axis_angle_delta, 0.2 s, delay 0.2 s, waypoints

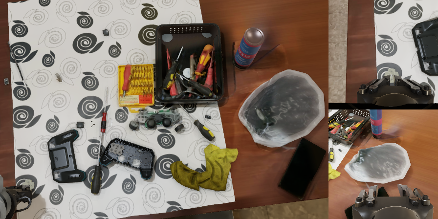R 296 -461 174, 53 19 -83, 36 -93 2, 48. L 308 363 16, 30 -2 -95, -7 -100 0, 11. Camera 164 -5 1172, 26 -4 -96, -14 -99 0

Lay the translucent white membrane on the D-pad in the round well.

right position: 0.0 0.0 0.0; rotation: 0.82 0.45 -0.34 0.2; gripper: 4.7
left position: 0.1 0.0 0.0; rotation: 0.19 0.98 0.03 0.5; gripper: 4.6
